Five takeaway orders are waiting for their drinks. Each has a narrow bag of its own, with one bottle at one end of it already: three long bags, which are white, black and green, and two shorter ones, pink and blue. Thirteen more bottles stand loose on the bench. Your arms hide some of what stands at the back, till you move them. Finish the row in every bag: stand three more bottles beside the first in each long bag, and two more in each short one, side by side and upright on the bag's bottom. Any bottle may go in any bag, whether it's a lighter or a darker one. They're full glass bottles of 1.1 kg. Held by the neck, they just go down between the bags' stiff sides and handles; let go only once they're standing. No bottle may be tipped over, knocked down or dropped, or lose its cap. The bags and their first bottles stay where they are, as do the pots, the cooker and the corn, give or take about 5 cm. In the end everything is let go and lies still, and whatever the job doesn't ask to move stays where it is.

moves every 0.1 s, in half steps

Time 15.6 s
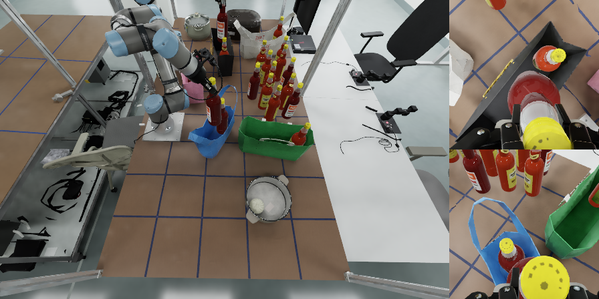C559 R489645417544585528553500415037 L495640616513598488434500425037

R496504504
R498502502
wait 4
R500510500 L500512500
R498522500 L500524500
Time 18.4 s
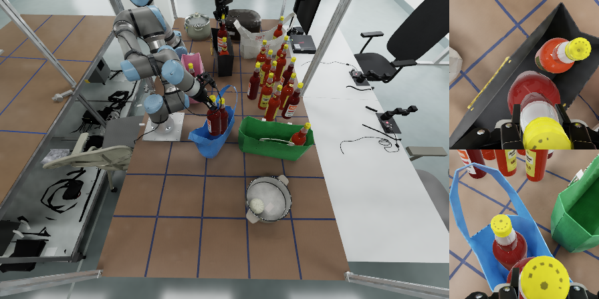C559 R488672417544585528553500415037 L495668616513598488434500425037

R500546500 L500552500
R500546500 L498552500
R502546500 L498552500
R502544500 L498552500
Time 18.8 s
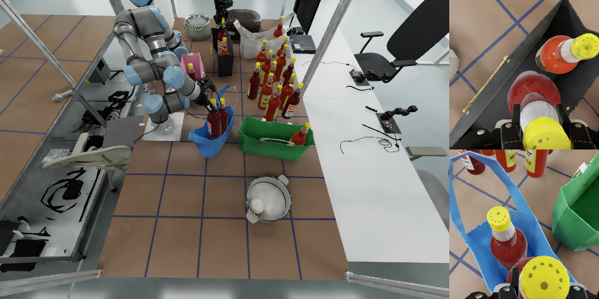C559 R488678417544585528553500415037 L495674616513598488434500425037

R502544500 L500552500
R502544500 L500552500
R500544498 L500550500
R500542498 L500548500
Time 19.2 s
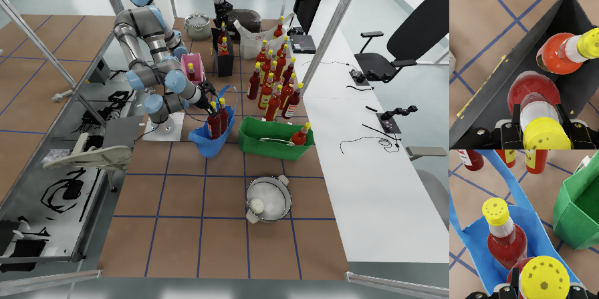C559 R488683417544585528553500415037 L495680616513598488434500425037

R500540498 L500546500
R500536498 L500542500
R500534498 L500540500
R500530500 L498536498
